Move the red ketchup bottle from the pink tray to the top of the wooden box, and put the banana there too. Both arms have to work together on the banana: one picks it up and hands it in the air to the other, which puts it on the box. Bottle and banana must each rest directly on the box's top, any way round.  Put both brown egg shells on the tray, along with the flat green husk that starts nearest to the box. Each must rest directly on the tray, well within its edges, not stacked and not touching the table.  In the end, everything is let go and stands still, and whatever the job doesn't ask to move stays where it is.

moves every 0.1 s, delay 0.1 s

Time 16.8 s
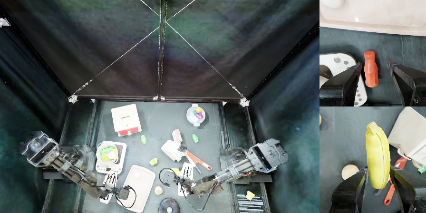C565 R534758275480590538522466592031 L446777263512597521474524406043

L496517508
L495515507
L493514506
L489510504
L486506503
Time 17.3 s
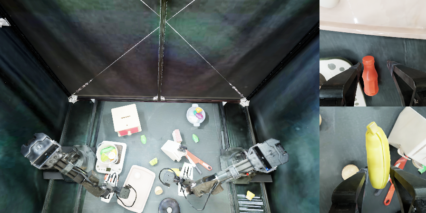C565 R534758275480590538522466592031 L446782264511597521474523406043

L480504503
L476503505
L476502506
L478503506
L484503505
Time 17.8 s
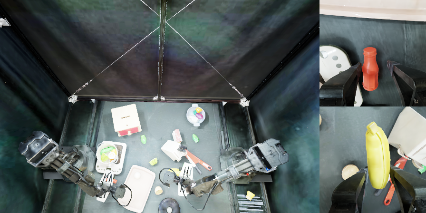C565 R534758275480590538522466592031 L439783264511597521474523406043

L490502505
L494502504
L494503505
L494503504501500501460
L494503504501500501460
